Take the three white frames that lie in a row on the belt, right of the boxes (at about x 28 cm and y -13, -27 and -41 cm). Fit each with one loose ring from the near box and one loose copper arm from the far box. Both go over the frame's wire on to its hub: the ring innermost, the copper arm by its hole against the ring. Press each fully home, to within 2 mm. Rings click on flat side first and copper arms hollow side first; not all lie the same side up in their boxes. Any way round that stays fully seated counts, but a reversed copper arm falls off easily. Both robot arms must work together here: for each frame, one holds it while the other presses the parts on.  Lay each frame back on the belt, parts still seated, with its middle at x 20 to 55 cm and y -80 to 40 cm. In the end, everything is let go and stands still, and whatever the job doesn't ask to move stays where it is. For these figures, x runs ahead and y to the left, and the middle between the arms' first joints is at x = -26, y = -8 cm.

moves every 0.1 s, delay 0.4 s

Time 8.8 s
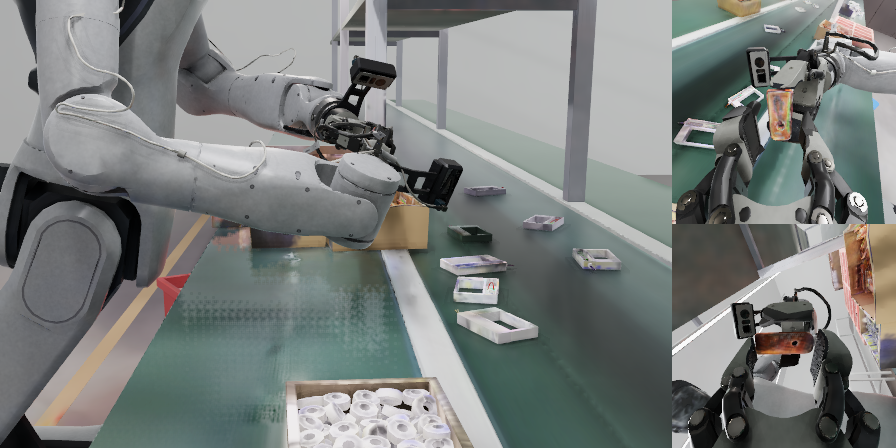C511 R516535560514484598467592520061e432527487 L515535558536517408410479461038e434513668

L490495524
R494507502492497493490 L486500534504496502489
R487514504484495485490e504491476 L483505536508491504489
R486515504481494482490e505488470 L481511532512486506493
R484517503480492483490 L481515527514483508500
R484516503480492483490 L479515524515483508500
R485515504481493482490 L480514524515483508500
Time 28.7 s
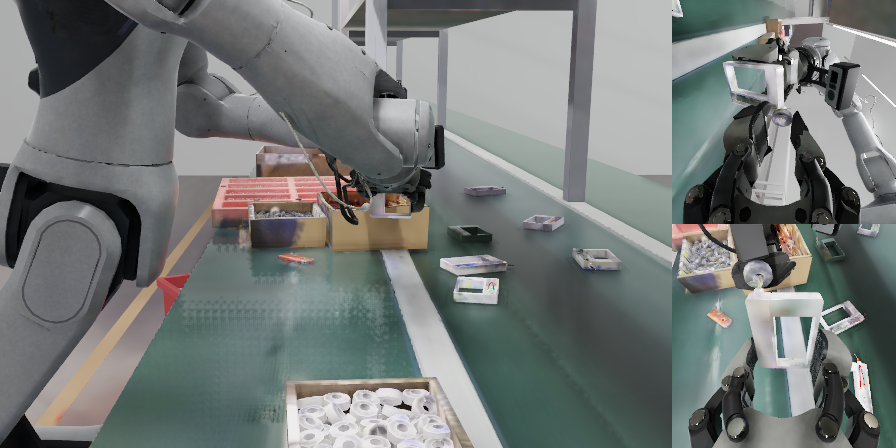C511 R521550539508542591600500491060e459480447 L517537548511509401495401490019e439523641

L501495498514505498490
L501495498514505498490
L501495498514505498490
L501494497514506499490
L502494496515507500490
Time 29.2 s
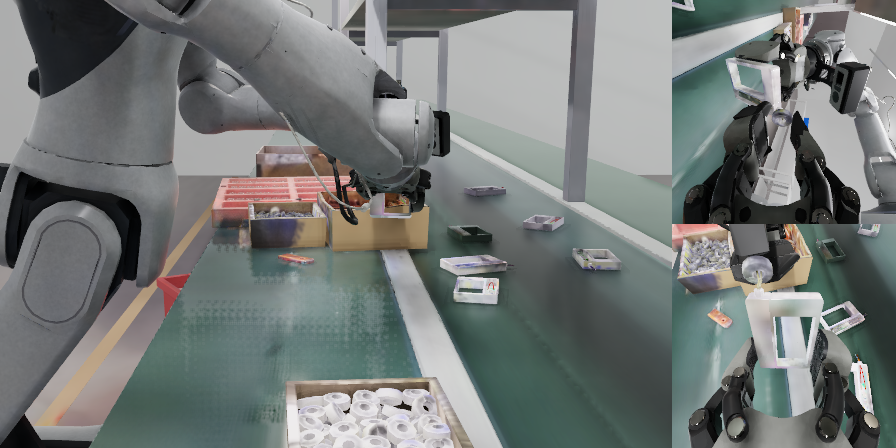C511 R521550540508541591600500491060e459480448 L517535547505525403494403475019e444521643

L503495497514506499490
L503496497512505499490
L501498498507503500490
L501499498
L501501500
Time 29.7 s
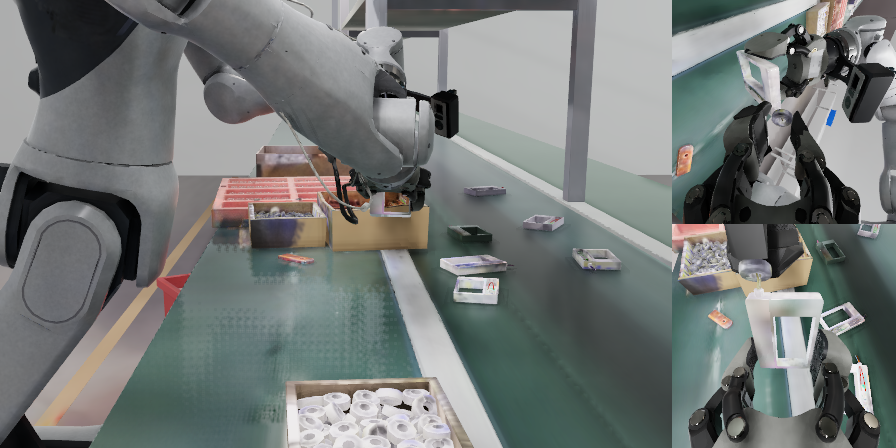C511 R521549540508541591600500491060e460480448 L517533546495549413491413451019e455516645

hold
hold
hold
hold
hold
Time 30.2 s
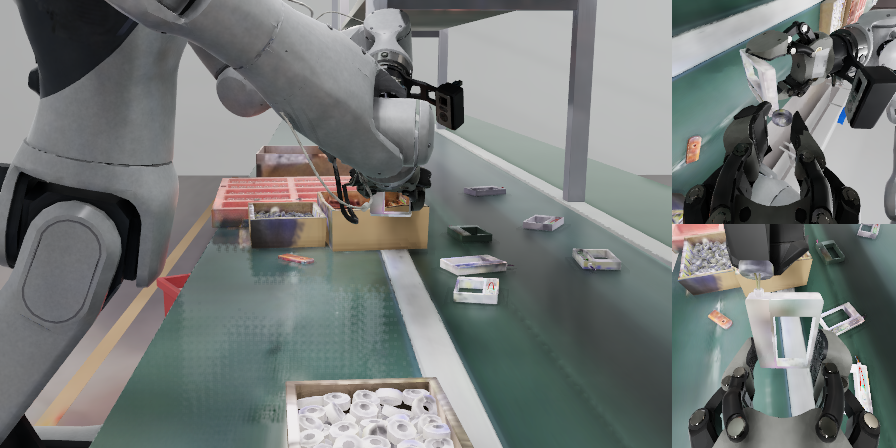C511 R521549540508541591600500491060e460480448 L518533545492556418489418444019e461513644

hold
R500504498498500500490 L500504499
R500508497495500500490 L500508499
R501510495493500501490 L500513499502499501490
R500510495492500501490 L499517499
R499511495490500501490 L499520497502500501490
R499512495490500501490 L499522498503500502490e502498501
R500512495490500501490 L499521498503499502490e503498501
R500513495489500501490 L501521499503499501490
R500512497489499501490 L500521499
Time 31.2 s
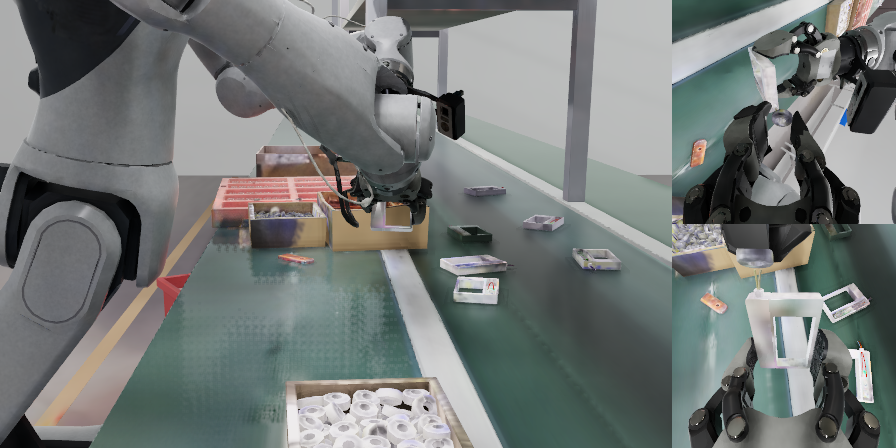C511 R521555537508552585600500491060e460479448 L518538545493558419489419443019e461513643

R500511497489499501490 L500520498502500501490
R500510498490499501490 L500519498503500502490
R500509499492499501490 L500517498503500502490
R500507500493500501490 L501512498
R500505501494500500490 L500511499
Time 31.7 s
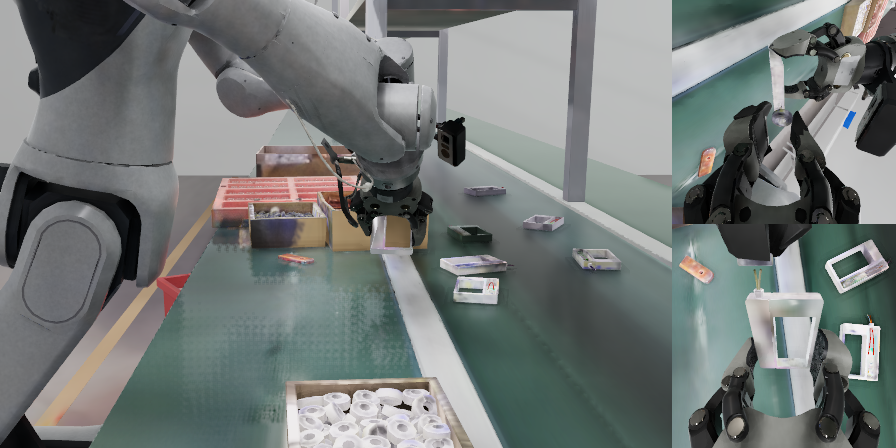C511 R521563532507568573600500490060e461478448 L519547544492561421491421439019e461513642

R499501503 L500506500
R499499504 L500503500
R500499503
R500499502
R500499502
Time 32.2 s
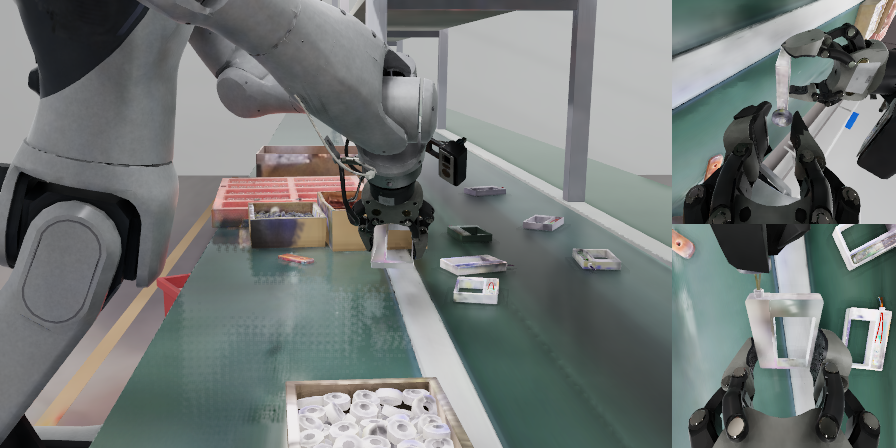C511 R522568530506579561599500490060e464478449 L519555543491564424492423437019e462513640

R500499502
R500499502
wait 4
L499501499
L498502498501499499490
L498504496
L498504494
L499503494
L500503495
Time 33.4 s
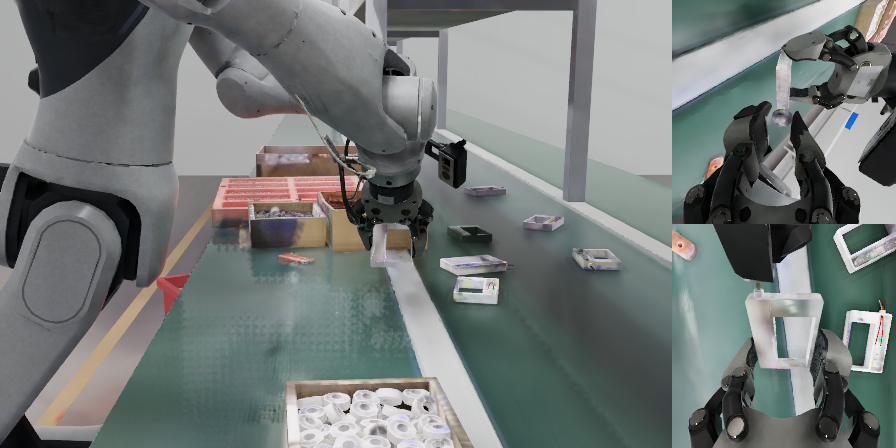C511 R521568531506579561600500490060e464478450 L519556543491564424493423436019e462513639

L500502496
L500501497
L500500498
hold
hold
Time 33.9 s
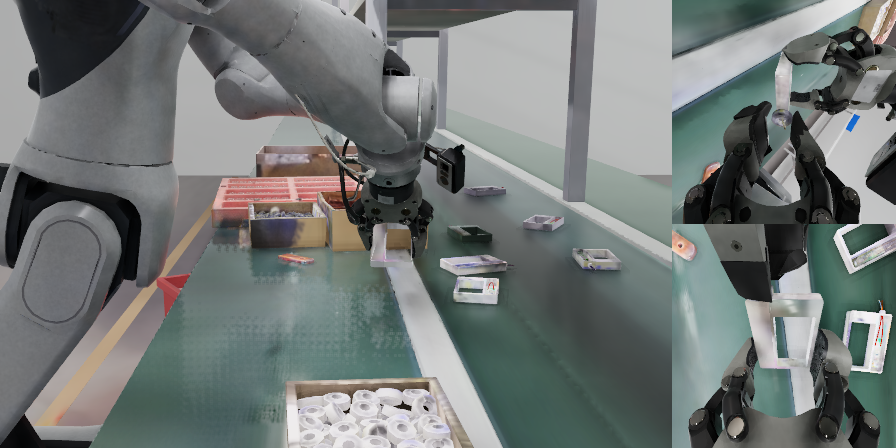C511 R521568531506579561600500490060e464478450 L518558541492564424493424436019e462514638

hold
L500500499500500500516
L500500499500500500516
L500500499500500500513
R500502498
R500502498
R500502498
R500501498
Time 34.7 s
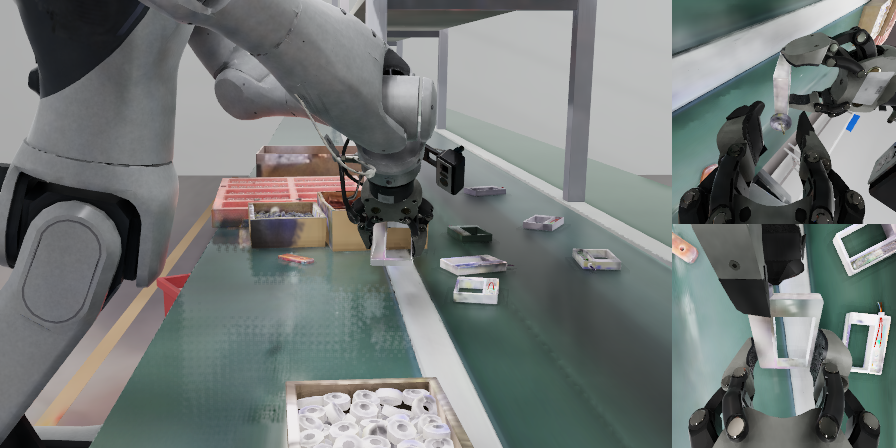C511 R521567531506578562600500490060e464478450 L518558540492564424492424436032e462514638

L502493510
L503487518
L497486524503502496500
L490489526506505493500
L477501524512508488500
L468512521516510484500
L461514517517512484500
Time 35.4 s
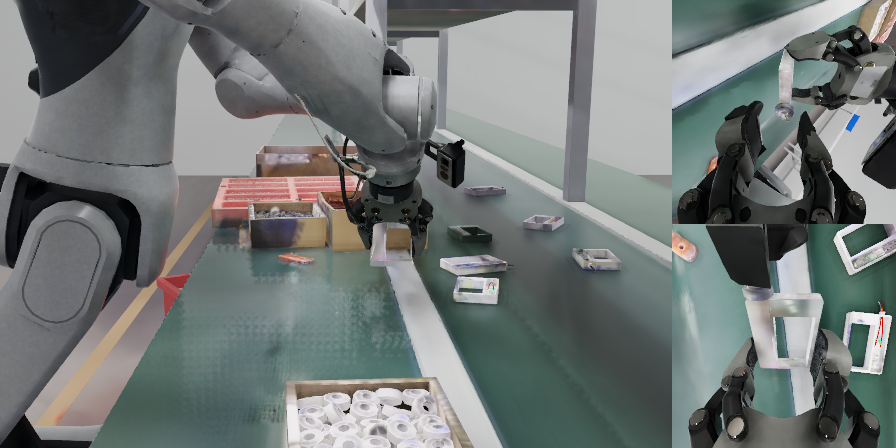C511 R521568531506579561600500491060e464478450 L518555545492566425492424435034e461513642

L461514517518512484500
L461513517518512483500
L462513517517512483500
L463513517517513483500
L463513517518513483500
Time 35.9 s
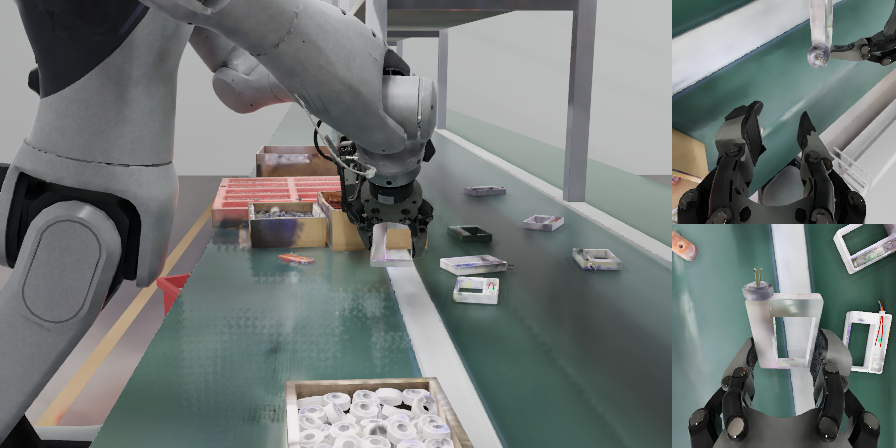C511 R521568531506579561600500491060e464478450 L508558556500581442468445423034e458511653

L470516512514510487500
L476521507511509490500
L487514504506505495500
L493504499
hold
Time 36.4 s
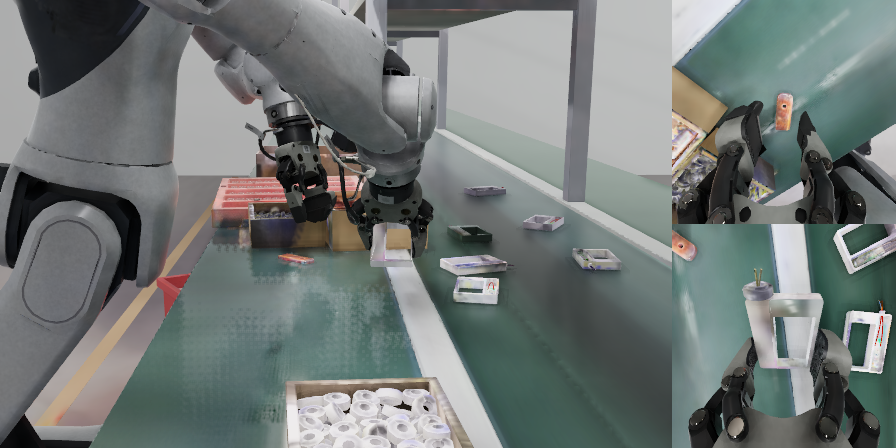C511 R521568531506579561600500490060e464478450 L490566566521594472440490421034e458507661

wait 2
L502510497
L504520494
L502523496
L501520496
L500514497e490509494
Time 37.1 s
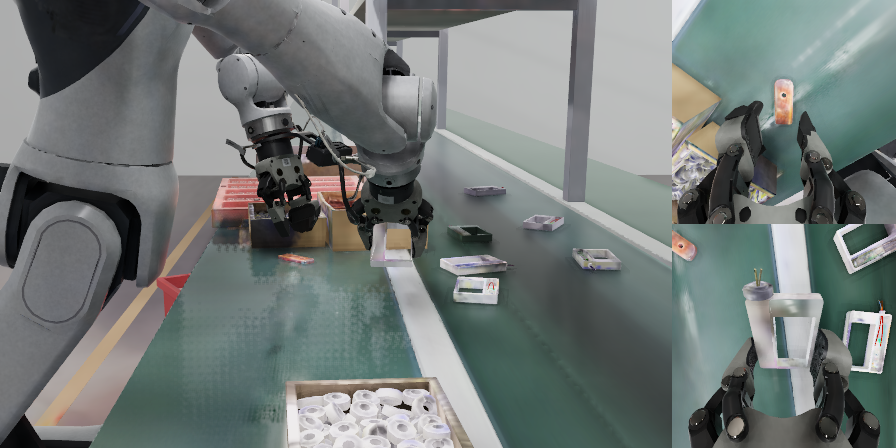C511 R521568531506579561600500490060e464478450 L486571568526594478435500424034e459507660

L499509498e490508496
L498505499
L499502500
L499501500500500500466
L499501500500500500466
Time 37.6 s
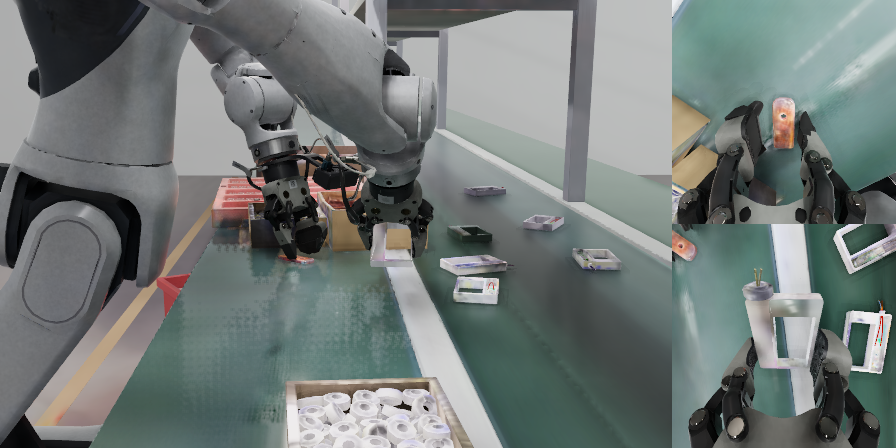C511 R521568531506579561600500490060e464478450 L488579566526594478435500424034e457510657

L498501500500500500479
L499501500500500500479
L499500500500500500479
hold
hold
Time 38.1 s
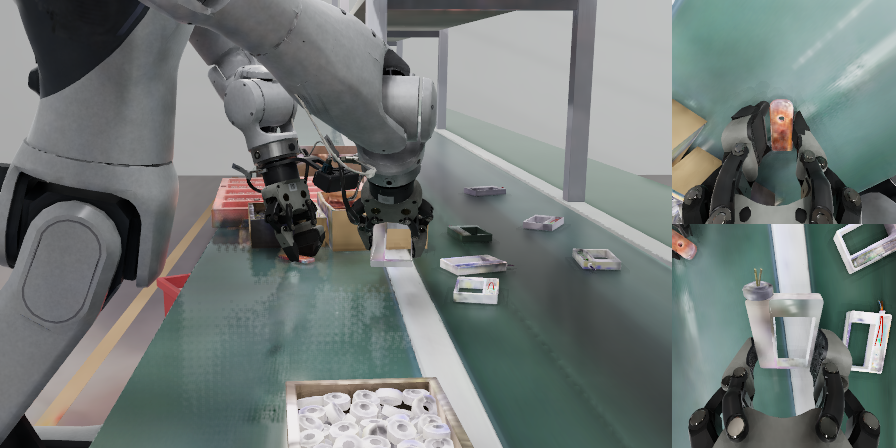C511 R521568531506579561600500490060e464478450 L488580565526594478435500424022e456511657

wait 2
L500495500
L500490500
L507475497496497501490
L513463495491494503490
L523466491484490505490
L529475490480487508490
L529481492479486510490
L530482492479485509490e477513498
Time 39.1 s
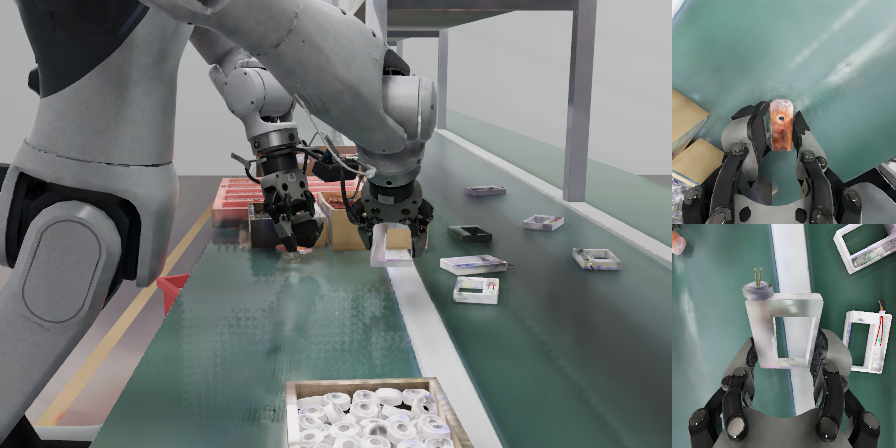C511 R521568531506579561600500490060e464478450 L488574565524594475437495422022e455511658

L530483492479485509490e477514493
L528483490479486510490
L529482490479485510490
L530481490478485510490
L528484487479486510490
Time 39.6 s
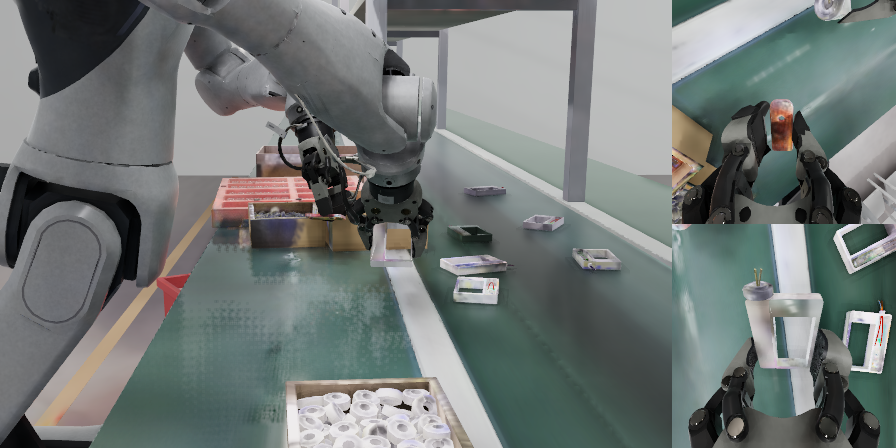C511 R521568531506579561600500490060e464478450 L501561559520582447458458419022e448513660

L528488485479486509490
L516499480487491506490
L505513480496496503490
L500509486
L499503495
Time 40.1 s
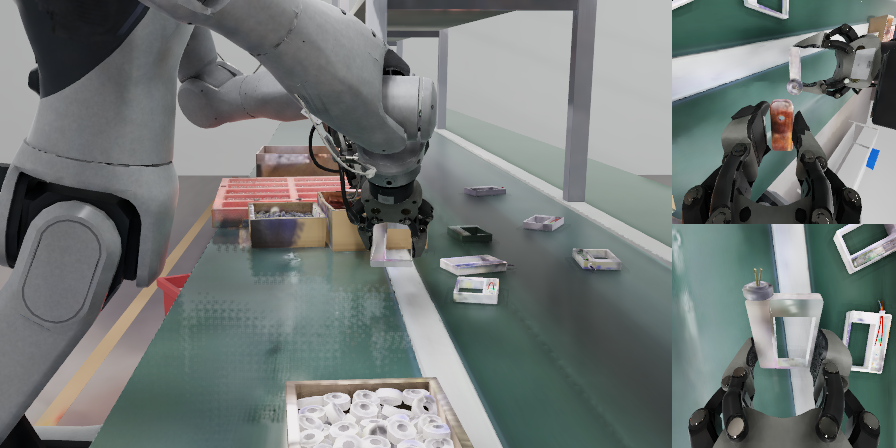C511 R521568531506579561600500490060e464478450 L515551552524561424487424436022e441519653

hold
hold
L501501498
L501503495
L500504495
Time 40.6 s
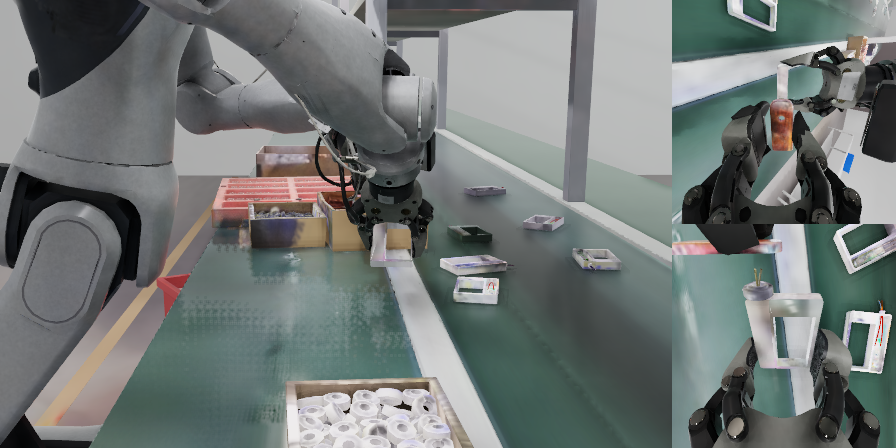C511 R521568531506579561600500490060e464478450 L518554546526556421494419441022e440522646

L501502496
L501502496
L501503495
L501503495
L500504496
L500503496
L500502496
